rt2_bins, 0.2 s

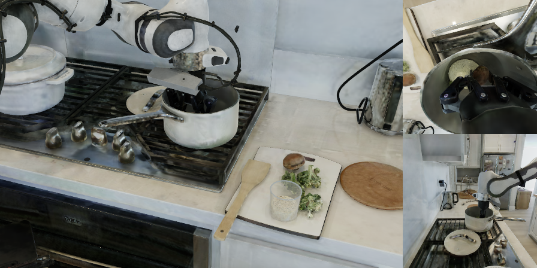R 639 195 81, 0 0 -100, -54 84 0, 43. Camera 198 -799 724, 36 77 -53, 90 -43 0

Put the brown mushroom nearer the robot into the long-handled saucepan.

0 128 128 128 128 128 128 128
